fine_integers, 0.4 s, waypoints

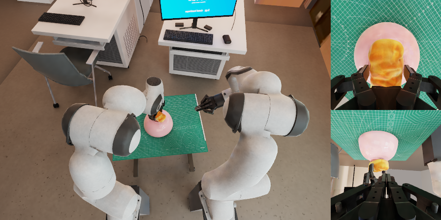R 439 -198 213, -6 88 -47, -100 -7 0, 1. L 460 44 135, 0 0 -100, 78 -62 0, 63. Camera -94 14 1134, 50 -2 -86, -6 -100 -2
43921,-19826,21327,-16270,15137,9762,129,45980,4393,13468,-28254,-13652,-21,6322

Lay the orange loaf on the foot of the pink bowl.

43925,-19832,21313,-16269,15139,9761,0,45982,4405,14230,-28259,-13649,-19,8500
